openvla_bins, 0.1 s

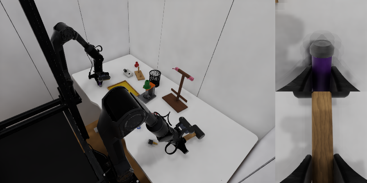R 207 233 692, 54 40 74, 44 61 -66, 22. L -286 -61 1092, -12 75 66, -88 23 -42, 17. Camera 696, 0 -75 -67

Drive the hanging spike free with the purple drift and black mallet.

128 128 128 128 128 128 0 128 128 128 128 127 128 0
